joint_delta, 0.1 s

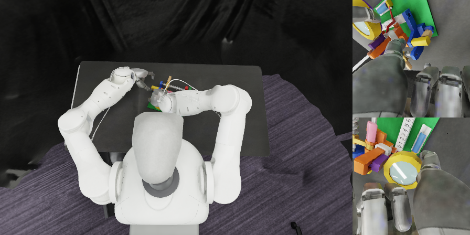R joints 116 -12 -46 101 -100 6 -19, 433 16 115, 34 -21 -92, -56 -83 -1, 83, tips -51 -53 201, -48 -149 198, -17 -77 100, 3 -78 93, 23 -84 83. L joints 81 -36 -1 70 -83 24 -6, 547 84 112, -16 -34 -93, 99 -11 -13, 65, tips -52 59 201, -51 136 201, -20 75 101, 1 77 96, 18 80 85. Camera -9 -42 1240, 30 -2 -95, -2 -100 1

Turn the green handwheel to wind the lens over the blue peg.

R501500500500500500500502t500500500i500500500 L500500500500500500500502t500501500r500500500l500500500
